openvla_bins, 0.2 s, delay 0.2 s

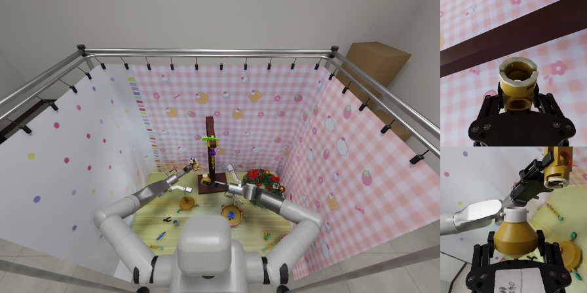R -77 208 1029, -96 -19 23, 22 8 97, 57. L -169 119 1139, 77 -54 34, -15 37 92, 36. Camera 1173, 1 -69 -72

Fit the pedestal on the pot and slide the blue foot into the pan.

128 128 128 128 128 128 165 140 128 110 134 125 140 89
